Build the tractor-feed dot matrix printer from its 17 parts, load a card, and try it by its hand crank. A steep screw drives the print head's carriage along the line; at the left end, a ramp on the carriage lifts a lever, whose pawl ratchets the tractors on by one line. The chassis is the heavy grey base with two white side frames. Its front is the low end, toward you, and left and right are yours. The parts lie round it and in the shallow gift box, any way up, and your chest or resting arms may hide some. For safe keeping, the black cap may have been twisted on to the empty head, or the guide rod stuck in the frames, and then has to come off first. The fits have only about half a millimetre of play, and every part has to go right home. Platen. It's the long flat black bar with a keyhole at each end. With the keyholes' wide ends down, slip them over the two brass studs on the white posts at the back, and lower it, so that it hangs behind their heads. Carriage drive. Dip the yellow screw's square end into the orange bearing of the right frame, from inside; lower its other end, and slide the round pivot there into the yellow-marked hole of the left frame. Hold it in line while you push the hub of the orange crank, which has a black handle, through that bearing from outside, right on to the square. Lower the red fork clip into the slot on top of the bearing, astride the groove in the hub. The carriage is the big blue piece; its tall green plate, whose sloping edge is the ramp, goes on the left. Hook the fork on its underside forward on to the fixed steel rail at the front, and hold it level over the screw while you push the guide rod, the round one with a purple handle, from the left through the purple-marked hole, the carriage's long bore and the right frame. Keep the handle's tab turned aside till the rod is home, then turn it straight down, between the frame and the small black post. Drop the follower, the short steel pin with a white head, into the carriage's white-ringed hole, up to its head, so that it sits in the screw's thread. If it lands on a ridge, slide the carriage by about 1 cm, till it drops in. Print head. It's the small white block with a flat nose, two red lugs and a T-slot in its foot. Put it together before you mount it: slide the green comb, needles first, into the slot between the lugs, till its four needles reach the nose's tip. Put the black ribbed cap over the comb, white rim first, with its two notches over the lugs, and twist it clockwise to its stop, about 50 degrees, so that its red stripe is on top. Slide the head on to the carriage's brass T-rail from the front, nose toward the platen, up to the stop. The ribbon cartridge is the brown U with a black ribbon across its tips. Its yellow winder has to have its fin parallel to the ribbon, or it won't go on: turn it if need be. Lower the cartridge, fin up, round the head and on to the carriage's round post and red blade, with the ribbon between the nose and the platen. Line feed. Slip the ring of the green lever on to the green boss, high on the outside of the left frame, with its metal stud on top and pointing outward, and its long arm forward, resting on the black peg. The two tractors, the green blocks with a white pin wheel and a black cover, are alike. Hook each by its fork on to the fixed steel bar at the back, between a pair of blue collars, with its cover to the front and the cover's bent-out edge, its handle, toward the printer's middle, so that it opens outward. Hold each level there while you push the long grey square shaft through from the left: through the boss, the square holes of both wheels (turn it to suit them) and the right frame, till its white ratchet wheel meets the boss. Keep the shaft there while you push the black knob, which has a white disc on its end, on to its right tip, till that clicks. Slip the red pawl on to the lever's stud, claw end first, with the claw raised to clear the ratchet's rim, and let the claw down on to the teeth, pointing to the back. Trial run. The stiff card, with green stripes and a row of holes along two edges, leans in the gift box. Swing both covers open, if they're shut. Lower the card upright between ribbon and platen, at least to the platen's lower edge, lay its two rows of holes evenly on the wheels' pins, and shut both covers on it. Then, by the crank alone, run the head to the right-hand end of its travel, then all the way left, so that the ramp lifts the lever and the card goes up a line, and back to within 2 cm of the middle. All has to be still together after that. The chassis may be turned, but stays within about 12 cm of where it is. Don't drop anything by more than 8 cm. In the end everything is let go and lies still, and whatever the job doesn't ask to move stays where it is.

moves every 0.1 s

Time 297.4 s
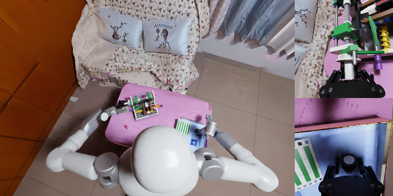C568 R600811296502600504591500458036e632705233 L451782355558556559522558422019e381708253

R500500500500500500460
R500500500500500500470
R500500500500500500470
R500500500500500500470
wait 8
R499491500
R499481501
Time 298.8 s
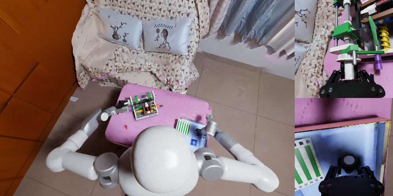C568 R600810296502600504590500457031e632704232 L451782355558556559522558422019e381708253

R491475508503502503490
R482475513505504505490
R475482518506506507490
R473488523507507508490
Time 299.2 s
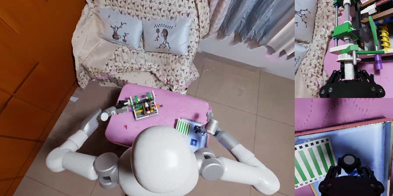C568 R593800302495599511587510451031e631704230 L451782355558556559522558422019e381708253

R472491525508507508490e494517497
R471491525508506509490e493521496
R470490526508507509490
R471490527508507509490
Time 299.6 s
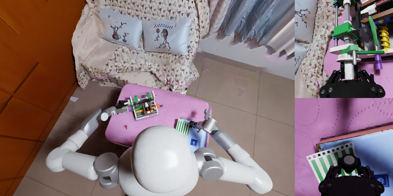C568 R582797312485596523580525445031e629711230 L451782355558556559522558422019e381708253

R480493517505504506490
R481494517504504506490
R476493522505506507490e487526501
R473492527506507509490e483532501
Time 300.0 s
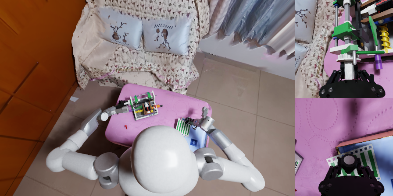C568 R573795319478593530573536442031e626718231 L451782355558556559522558422019e381708253

R481494520505504507490
R482494520504504505490
R478494524504506507490
R473493529505506508490
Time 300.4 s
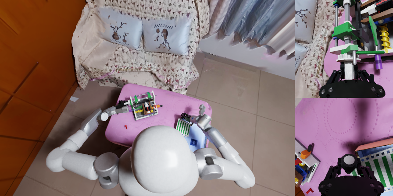C568 R565793328473588538565546439031e621727233 L451782355558556559522558422019e381708253

R482495520504504506490
R481494520504504506490e484521506
R478495524504505507490e479525509
R472494528504506508490
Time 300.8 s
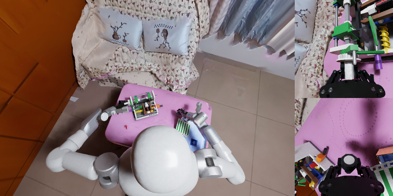C568 R557791337468584544556555438031e614736236 L451782355558556559522558422019e381708253

R482495520502504505490
R482495520502504505490
R479494524503505507490
R473493527503505508490
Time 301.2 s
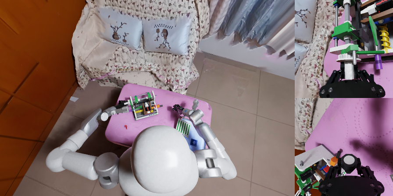C568 R551790345464580549548560437031e608741241 L451782355558556559522558422019e381708253

R482495520502503505490
R481494520502503505490
R479493524502505506490
R473491528503506507490
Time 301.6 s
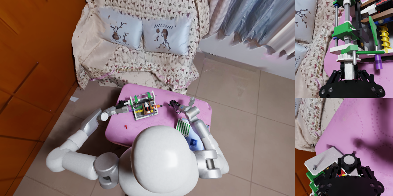C568 R542787355461575554538566435031e601747247 L451782355558556559522558422019e381708253

R482493520502504505490
R481493519501503505490
R479492524502504506490
R474490527502505507490
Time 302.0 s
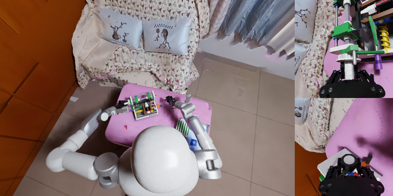C568 R534785364459570558529570435031e593750253 L451782355558556559522558422019e381708253

R482493519501504505490e479507512
R483493515501503504490
R484495513501503504490
R484494513501502503490
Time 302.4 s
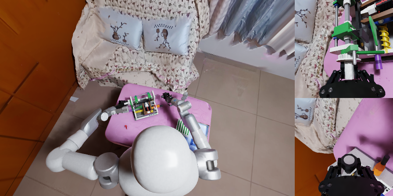C568 R527783370457567560522573435031e586752258 L451782355558556559522558422019e381708253

R487495510501502502490
R490496509501502502490
R491497506
R492498504
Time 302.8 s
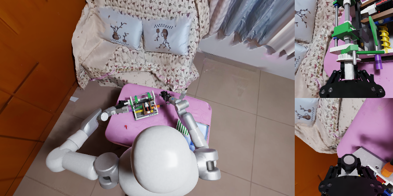C568 R524782373457566562519573435031e583752260 L451782355558556559522558422019e381708253

R492498501500500501490
R493499500
R493499500
R493499500
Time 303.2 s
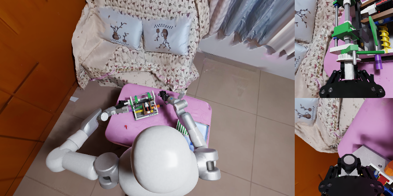C568 R521781373456566562519574435032e582753261 L451782355558556559522558422019e381708253

R496500500
hold
hold
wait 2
R499499500501501500490
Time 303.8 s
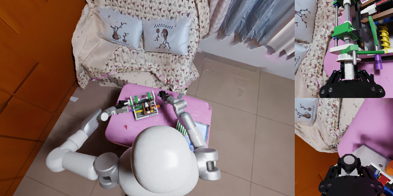C568 R520781373457565562519574435032e581753261 L451782355558556559522558422019e381708253

hold
R495500498
R493500498
R493500498
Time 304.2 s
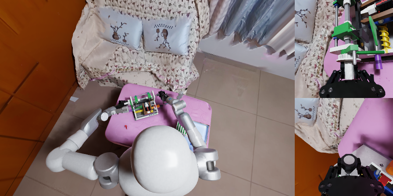C568 R518782373457565562518574435032e580753261 L451782355558556559522558422019e381708253

R493499498
R493499498
R494499498
R500500500
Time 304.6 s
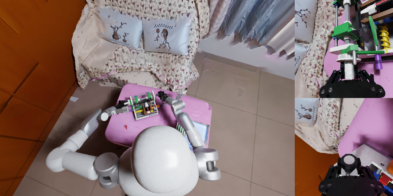C568 R518782373458565563518574435032e580753261 L451782355558556559522558422019e381708253

R500500500500500500490
hold
hold
hold
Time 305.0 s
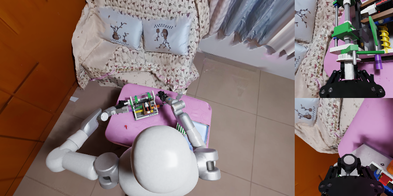C568 R518782373458565563518574435032e580753260 L451782355558556559522558422019e381708253

hold
R501500500
R502500501
R502500501507500502490
R502499501515500504490
R502500499517500505490
R502500499517500505490
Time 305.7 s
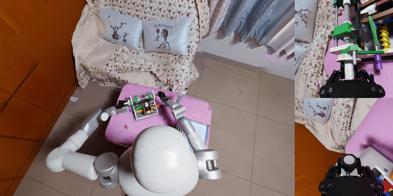C568 R518781374455549574514586452032e582754253 L451782355558556559522559422019e381708253

R501501499517499506490
R501501499516499506490
R501501499516500505490
R501501498517500505490
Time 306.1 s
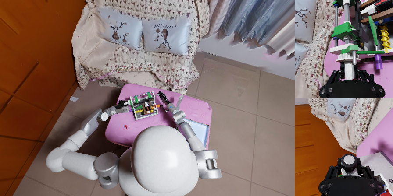C568 R518780374452528583508596472032e583755247 L451782355558556559522559422019e381708253

R499502497516499505490
R499505497515499505490
R499504498516499505490
R499504498516499505490e486503505
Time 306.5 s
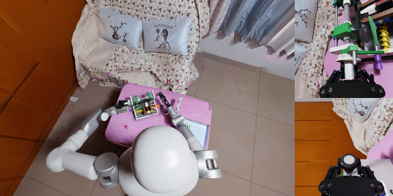C568 R519780374450499587501600501032e581755246 L451782355558556559522559422019e381708253

R496503498508500503490e488503503
R493503498
R493500498
R491500497
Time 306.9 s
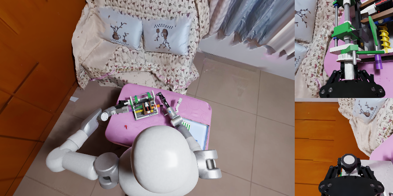C568 R518781374451495587499600505032e578756247 L451782355558556559522559422019e381708253

R489500496
R489500496
R500500500500500500490
hold
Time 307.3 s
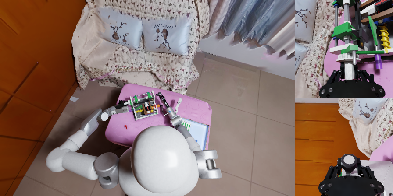C568 R518780374452495588499600506032e578756247 L451782355558556559522559422019e381708253

R500500499
hold
R501500500
R502500500
R502500500493499498490
R502500500486499496490
R502500500483499495490
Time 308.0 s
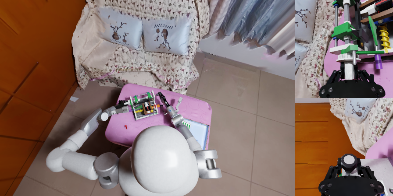C568 R518781374451508587503600492032e580755246 L451782355558556559522559422019e381708253

R501500499483499495490
R501500499483499495490
R501499499483499495490
R498498499491499497490
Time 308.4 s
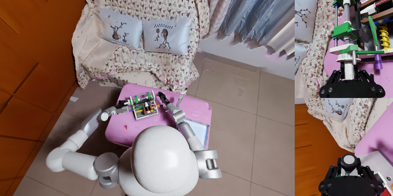C568 R518781374452531582509595470032e582755246 L451782355558556559522559422019e381708253

R495498499
R494500498
R493500498
R491500497
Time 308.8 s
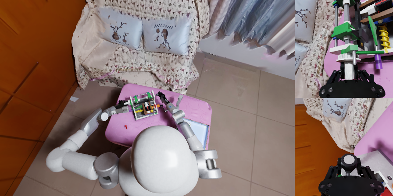C568 R517781374453532582510594468032e581755247 L451782355558556559522559422019e381708253

R500500500500500500490
hold
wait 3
R500500500
R502500501
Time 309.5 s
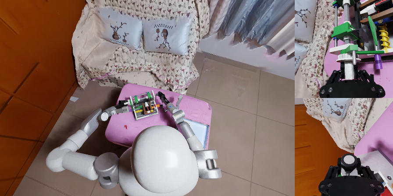C568 R518781374452532582510594468032e581755247 L451782355558556559522559422019e381708253

R502500501493500498490
R501501500486500496490
R501500500483500495490
R500500501483500495490
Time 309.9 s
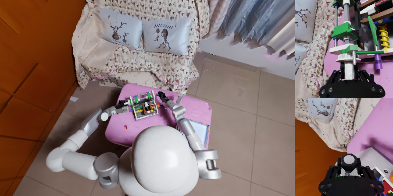C568 R518781374454550573515586450032e580755253 L451782355558556559522559422019e381708253

R500499501483500495490
R500499501483500495490
R500499501484500495490
R499499501484500495490
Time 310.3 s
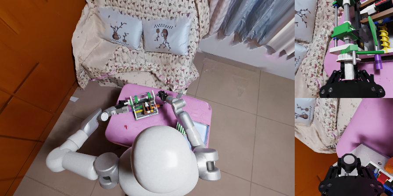C568 R518782373458568560520571433032e578753262 L451782355558556559522559422019e381708253

R499499501483500496490
R498498501483500496490
R498498501483500496490
R498498501483500495490
